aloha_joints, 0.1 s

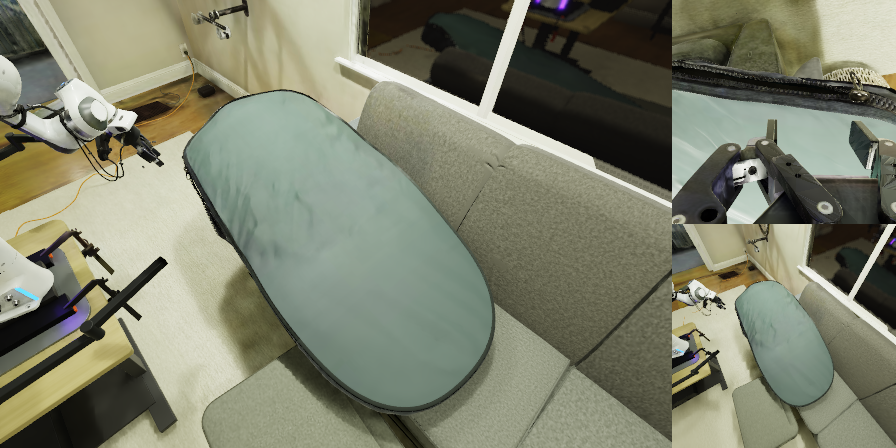R joints -2 7 18 -140 -53 159 74, 529 153 415, 38 -14 -91, 22 97 -6, 62. Camera 340 -1025 1233, 43 48 -76, 74 -67 0
[-0.029, 0.123, 0.310, -2.437, -0.919, 2.782, 1.300, 0.70]

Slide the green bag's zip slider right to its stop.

[0.007, 0.212, 0.274, -2.362, -1.086, 2.771, 1.485, 0.69]
